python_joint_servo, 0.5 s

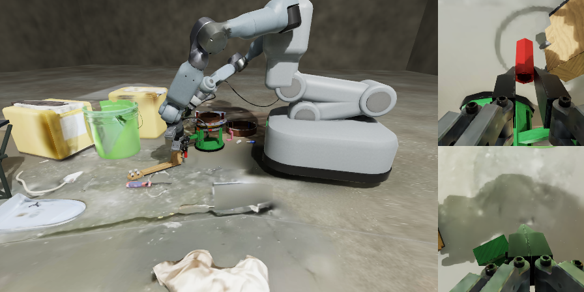R joints -11 71 -59 79 87 -23 42, 565 63 179, 57 25 -78, 41 -91 0, 0. L joints -10 -49 104 -59 130 16 -35, 460 236 91, 0 -50 -87, 100 0 0, 16. Camera 43 1275 603, 20 -89 -40, -98 -22 0
right.servo_j([-0.198, 1.245, -1.021, 1.385, 1.523, -0.393, 0.738])
right.gripper.move(0.000)
left.servo_j([-0.168, -0.857, 1.820, -1.024, 2.276, 0.285, -0.617])
left.gripper.move(0.016)

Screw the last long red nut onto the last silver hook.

right.servo_j([-0.232, 0.889, -1.026, 1.623, 1.403, -0.191, 0.379])
right.gripper.move(0.028)
left.servo_j([-0.135, -0.832, 1.720, -0.987, 1.947, 0.216, -0.910])
left.gripper.move(0.000)
